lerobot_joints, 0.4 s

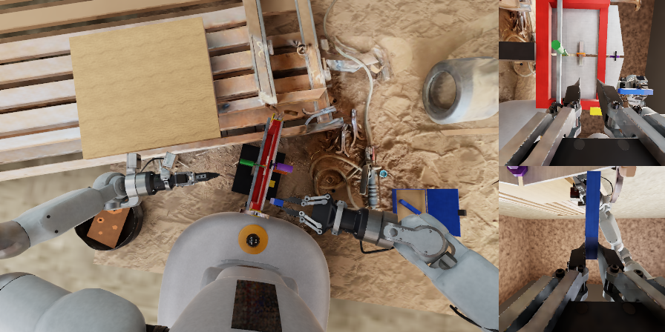R joints 12 -1 -75 134 -126 -12 32, 239 -35 543, 10 96 -28, -99 11 0, 14. L joints 30 -17 59 -94 -116 21 58, 289 139 375, 26 -96 -6, 1 -6 100, 20. Camera 258 37 1233, 8 1 -100, 13 -99 0
{"right_j1.pos": 11.6, "right_j2.pos": -1.0, "right_j3.pos": -75.0, "right_j4.pos": 133.9, "right_j5.pos": -126.1, "right_j6.pos": -11.9, "right_j7.pos": 31.9, "right_grip.pos": 15, "left_j1.pos": 29.9, "left_j2.pos": -16.7, "left_j3.pos": 58.5, "left_j4.pos": -93.6, "left_j5.pos": -116.3, "left_j6.pos": 20.6, "left_j7.pos": 57.7, "left_grip.pos": 21}

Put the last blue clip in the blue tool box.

{"right_j1.pos": 12.3, "right_j2.pos": -9.7, "right_j3.pos": -73.8, "right_j4.pos": 134.5, "right_j5.pos": -127.8, "right_j6.pos": -9.1, "right_j7.pos": 37.4, "right_grip.pos": 0, "left_j1.pos": 29.9, "left_j2.pos": -16.7, "left_j3.pos": 58.5, "left_j4.pos": -93.6, "left_j5.pos": -116.3, "left_j6.pos": 20.6, "left_j7.pos": 57.7, "left_grip.pos": 22}
